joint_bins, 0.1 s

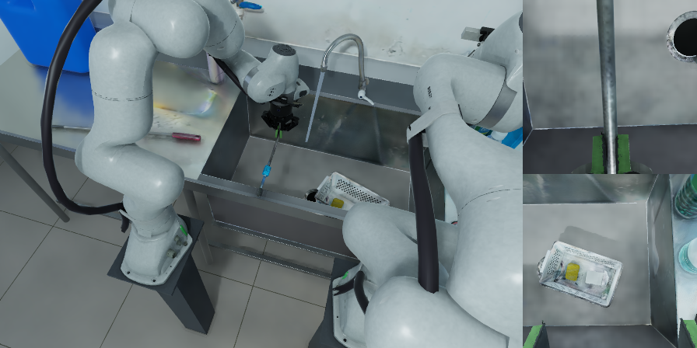R joints -3 -62 -8 -159 -4 126 -7, 355 -362 742, 50 0 -87, 2 -100 1, 88. L joints -8 20 -18 -132 12 151 -34, 468 67 386, 0 0 -100, 0 -100 0, 9. Camera -363 -107 1313, 56 16 -81, 28 -96 0

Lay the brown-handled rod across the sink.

128 128 128 128 128 128 128 255 128 130 128 129 129 129 128 0
